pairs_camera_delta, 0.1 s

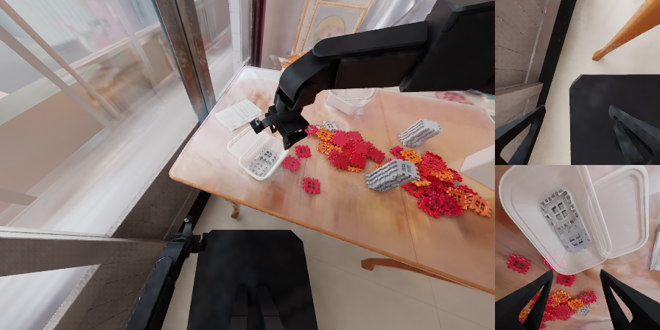R 105 -84 438, -1 50 87, -42 -79 45, 74. L -242 332 635, 0 22 97, 100 1 0, 99. Base. Camera 422, 0 -50 -86

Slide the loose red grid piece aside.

R: position x=+21 y=-15 z=+9 rotation rx=-0.4 ry=+3.9 rz=+6.6 grip=+1 | L: position x=+0 y=+0 z=+0 | base forward=+0 left=+0 turn_left=+0.0
